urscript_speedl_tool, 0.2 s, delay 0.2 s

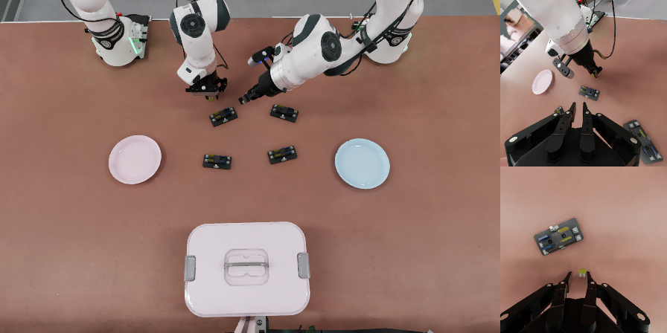R -170 1016 664, 2 100 0, -100 2 -2, 35. L -38 865 550, -61 78 10, 61 39 69, 18. Camera 1034, -2 94 35, 100 2 0

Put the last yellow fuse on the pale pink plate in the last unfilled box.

speedl(in_tool([-0.002, 0.002, 0.006, 0.00, 0.00, 0.00]), a=5) # right
rq_move(156) # right
speedl(in_tool([0.000, 0.000, 0.000, 0.00, 0.00, 0.00]), a=5) # left
rq_move(203) # left
